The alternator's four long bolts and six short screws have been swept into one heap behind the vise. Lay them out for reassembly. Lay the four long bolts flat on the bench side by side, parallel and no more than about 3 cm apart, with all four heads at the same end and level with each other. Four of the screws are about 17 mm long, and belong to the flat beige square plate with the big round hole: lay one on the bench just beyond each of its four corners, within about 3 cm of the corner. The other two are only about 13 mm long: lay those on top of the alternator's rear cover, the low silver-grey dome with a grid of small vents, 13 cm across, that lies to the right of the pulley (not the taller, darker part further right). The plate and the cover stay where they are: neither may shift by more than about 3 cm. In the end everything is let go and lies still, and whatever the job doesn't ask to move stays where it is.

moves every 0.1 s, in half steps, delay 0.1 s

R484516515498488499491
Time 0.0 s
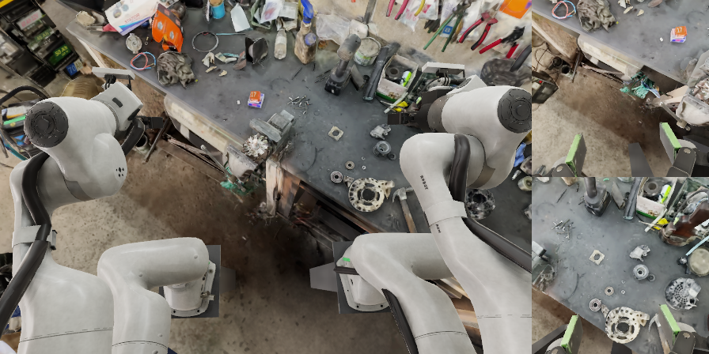C571 R594679353497588547600502503088e587632204 L417676349500587550600500501087e436633199

R468534532494474500491
R455544546492468500484
R462538547494470500491
R462534542496472499484
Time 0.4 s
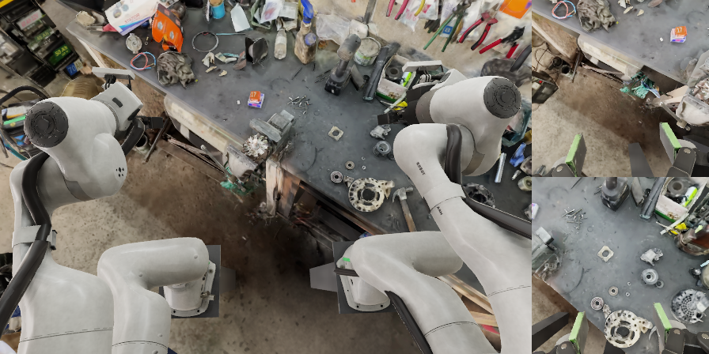C571 R587686359490590542598501520073e592626212 L417676349500587550600500501087e436633199

R462538540494470500491
R460540543494470500484
R461536545493470498491
R464536542495470497483
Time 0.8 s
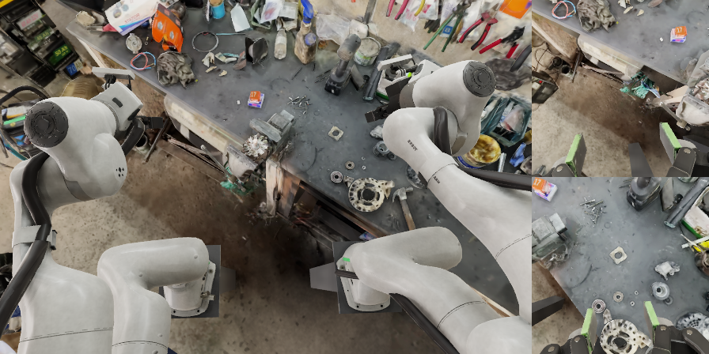C571 R579694367483592534591501541055e598617226 L417676349500587550600500501087e436633199

R462538540493470498491
R462540542495470497483
R462540542495470497491
R462540542495472497482
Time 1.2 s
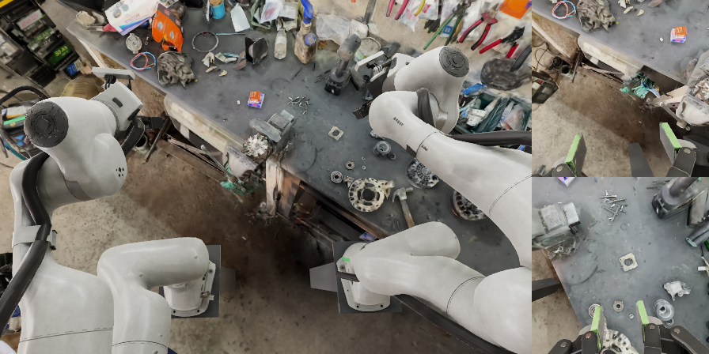C571 R571703374479594526580501560039e599610243 L417676349500587550600500501087e436633199

R464538542495470497487
R463538544494470495482
R462540542494470495488
R462542540496470495491
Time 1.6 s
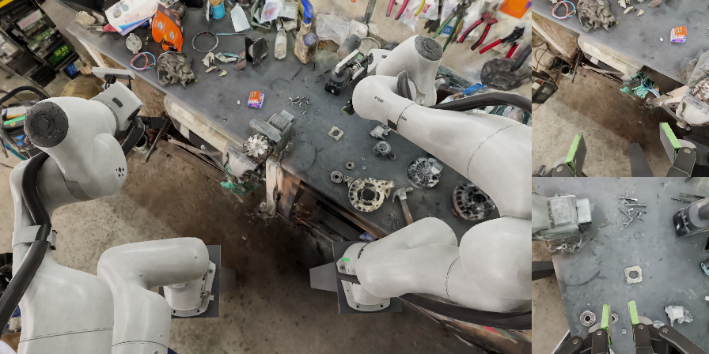C571 R564711382478596518565501576020e595607260 L417676349500587550600500501087e436633199

R464540540497472497500
R466540541496472495500
R465540544496470495500
R462542542496470495500
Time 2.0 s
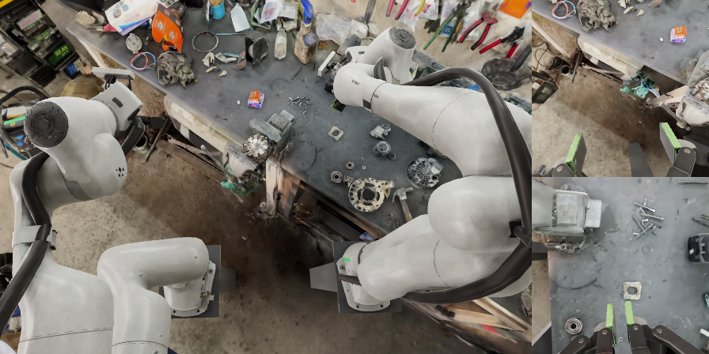C571 R556720390479597510546501589014e586607276 L417676349500587550600500501087e436633199

R464542540496470495500
R464542540498470494500
R462540540498472494500
R464542540498472494500
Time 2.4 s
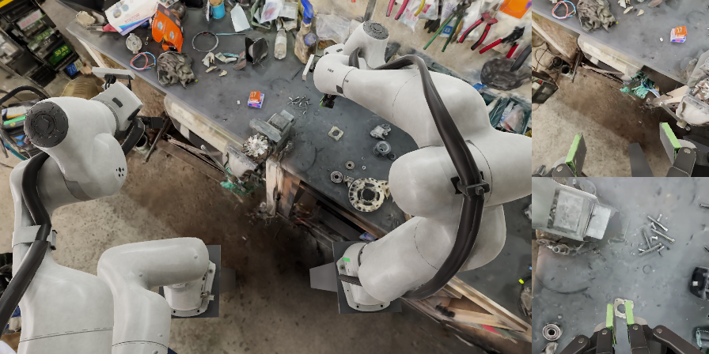C571 R548729398482598504526501597014e575611290 L417676349500587550600500501087e436633199

R464542540498470494500
R464542542498470494500
R464542542498470494500
R464542540500470494500
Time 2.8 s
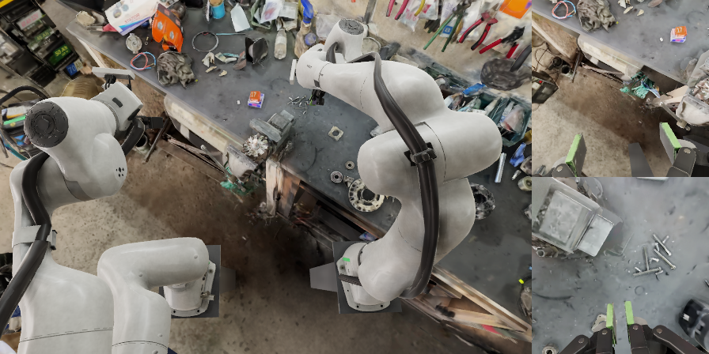C571 R541738406486599500504501600014e566618301 L417676349500587550600500501087e436633199

R464544540500472494500
R466544539500472494500
R466544541500470494500
R466542539502470493500
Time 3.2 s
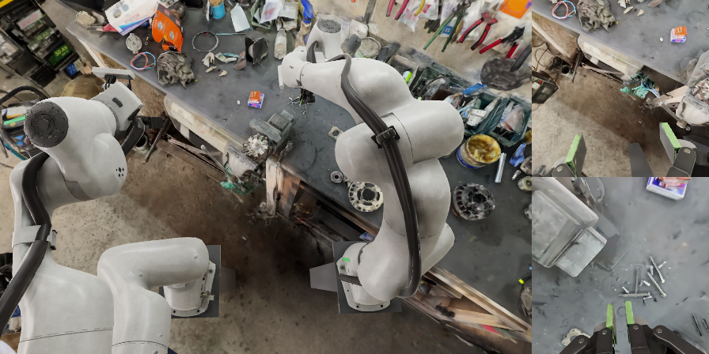C571 R533748413491600498482501598014e559626310 L417676349500587550600500501087e436633199

R466544539502470493500
R480526525501484496500
R484522523501486498500
R483518522501482498500
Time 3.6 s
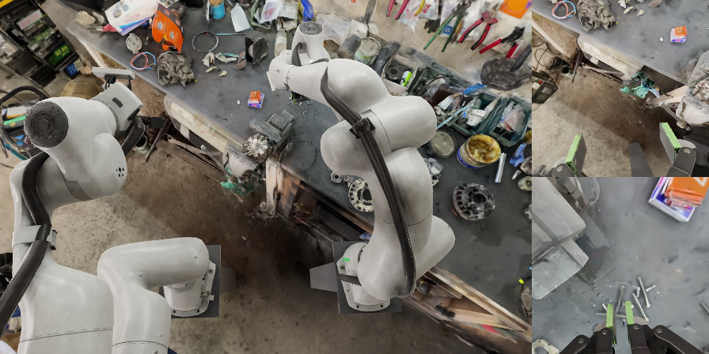C571 R528755419496600498465500594014e554634318 L417676349500587550600500501087e436633199

R476528524501482496500
R488522516501490498500
R492512515501492498500
R491506513502490499500
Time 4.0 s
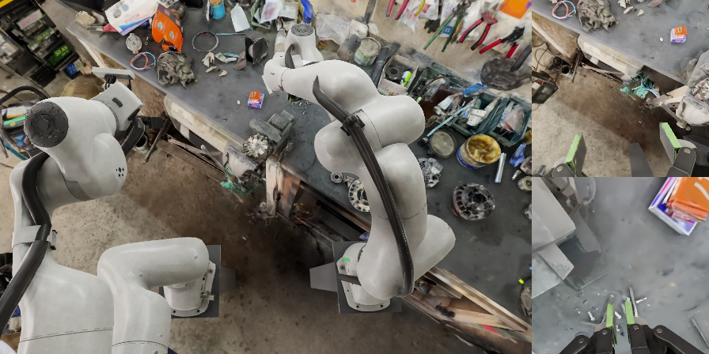C571 R524759423498600499456500590014e552639321 L417676349500587550600500501087e436633199

R487514512499490498500
R491516511499492498500
R495510512501494498500
R495508510502494499500
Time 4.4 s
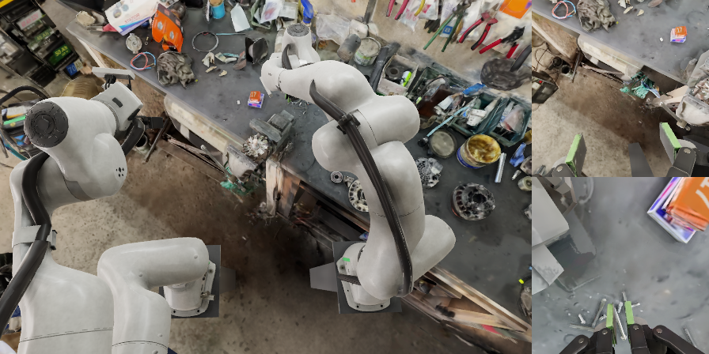C571 R522762425499600499451501587014e551642323 L417676349500587550600500501087e436633199

R492510509502492499500
R492510509500494500500
R496506507
R499502504
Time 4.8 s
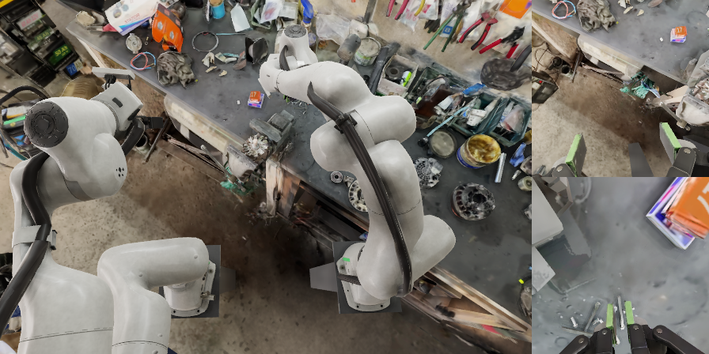C571 R521763426500600500447500585014e550644324 L417676349500587550600500501087e436633199

hold
hold
hold
hold
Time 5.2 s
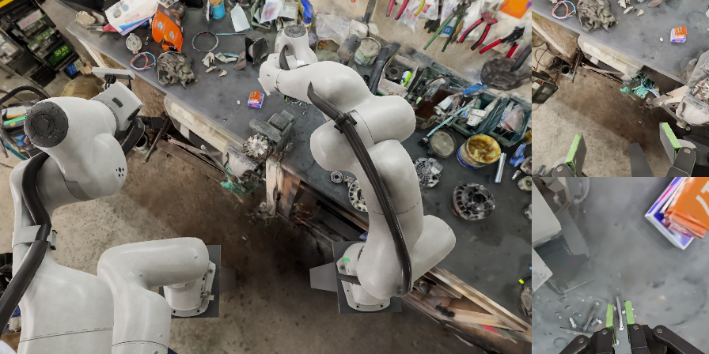C571 R521763427500600500447500585014e551644324 L417676349500587550600500501087e436633199

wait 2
R504522501
R511542501
R507546504
R501532504
R494512502
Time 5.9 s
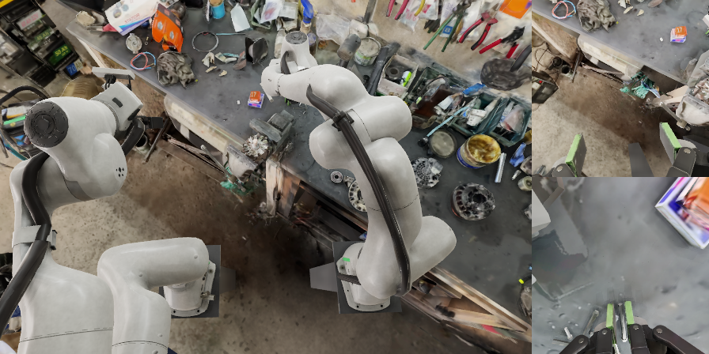C571 R523771427500600499447501585014e551647326 L417676349500587550600500501087e436633199

R498510501
R499508502502500499486
R498504501502500499486
R498504501500500500488
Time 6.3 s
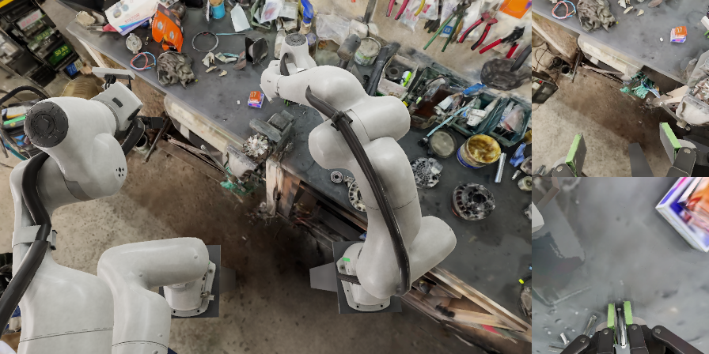C571 R522772427500600500447500585009e550648327 L417676349500587550600500501087e436633199

R502502499500500500495
R501492498500500500495
R501482498500500500495
R501460498
R501448498
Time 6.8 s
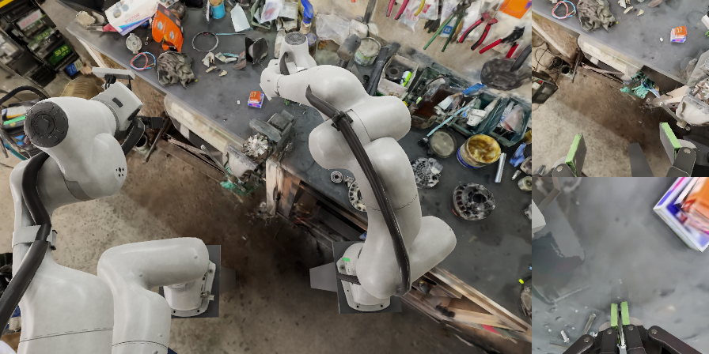C571 R522770427500600500446500584006e551648326 L417676349500587550600500501087e436633199

R503466497
R503492495
R503508497
hold
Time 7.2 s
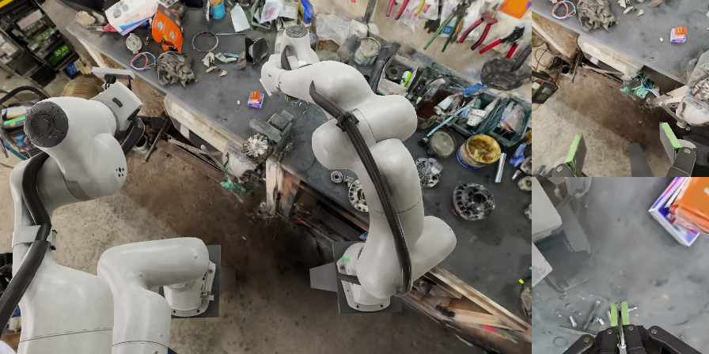C571 R522765427500600499446501584006e552644325 L417676349500587550600500501087e436633199

hold
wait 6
R517500480500512500495
R534500461500524500495
R544498450500528500495
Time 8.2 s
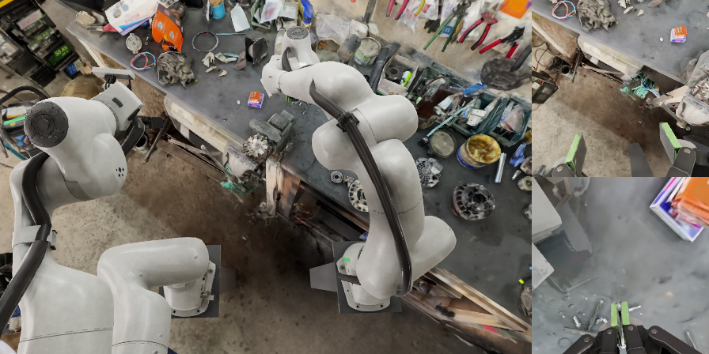C571 R525765425500600499452501588006e552643323 L417676349500587550600500501087e436633199

R540498451502528501495
R539500455502528501495
R542502452500528500495
R540500453500528500495
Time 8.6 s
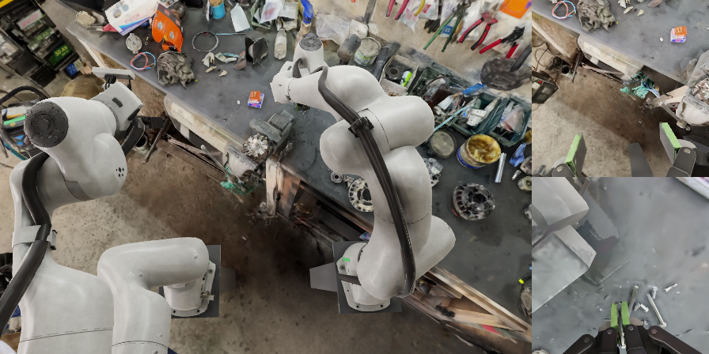C571 R534765415500600500472500596006e554634317 L417676349500587550600500501087e436633199

R539498455500528500495
R540502453501526502495
R538502458500524500495
R523502472500516500495
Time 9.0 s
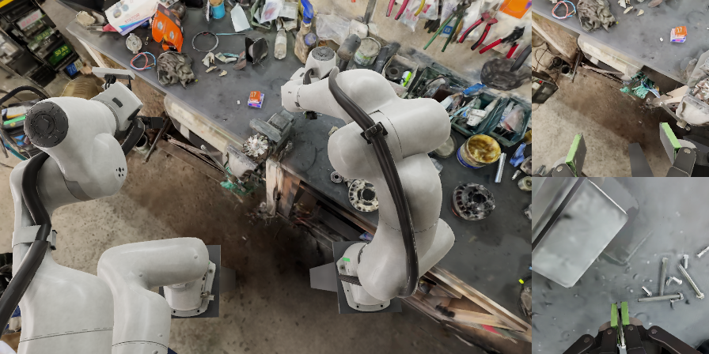C571 R543765405500600500492500600006e557628313 L417676349500587550600500501087e436633199

R513508480500514500495
R514514483500516500495
R520518482502514499495
R513512486502510501495
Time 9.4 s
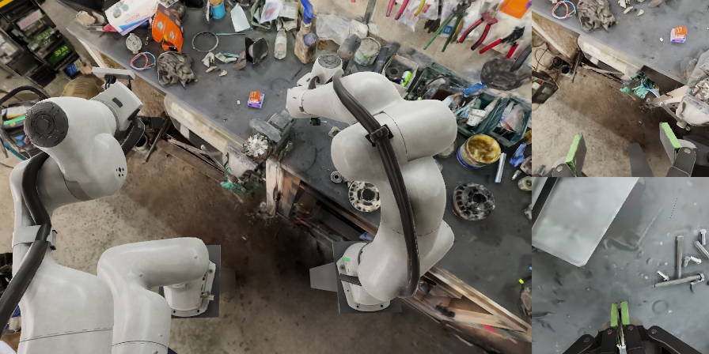C571 R547767401501600500503500600006e558627311 L417676349500587550600500501087e436633199

R502512493
R500514500
R497516503
R497516505
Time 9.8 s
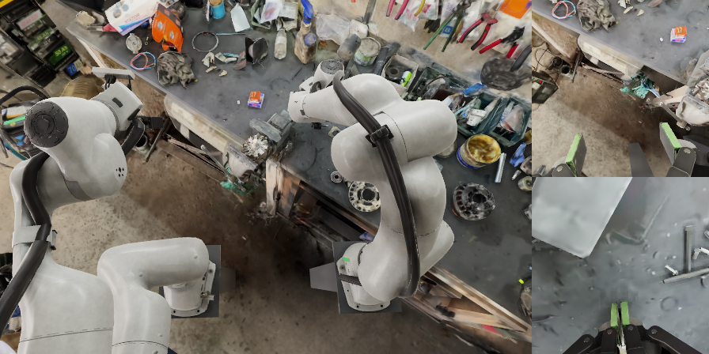C571 R548770399500600500507500600006e558627311 L417676349500587550600500501087e436633199

R497512505
R497512505
R497510503498500501514
R497506503498500501505
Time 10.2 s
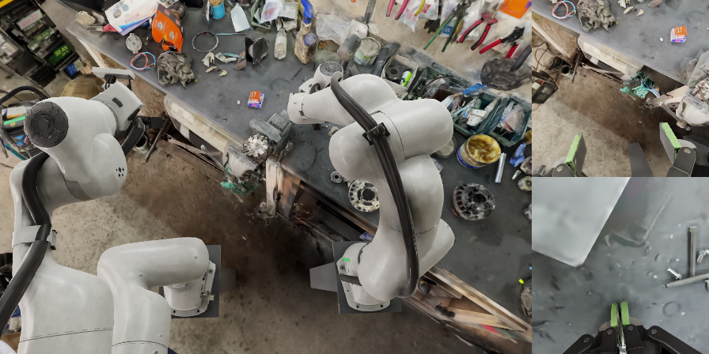C571 R548772399501600500507500600006e557628312 L417676349500587550600500501087e436633199

R497502503500500500505
hold
hold
hold
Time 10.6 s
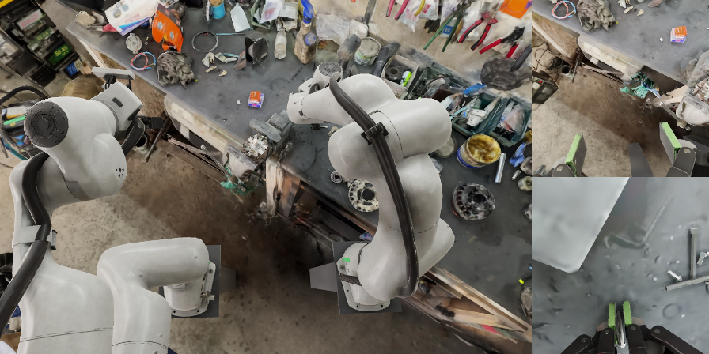C571 R548772399501600500507500600010e557628312 L417676349500587550600500501087e436633199

hold
R501484502
R501468502
R496458516498486501500
R492462529498472501500
R485482548498466501500
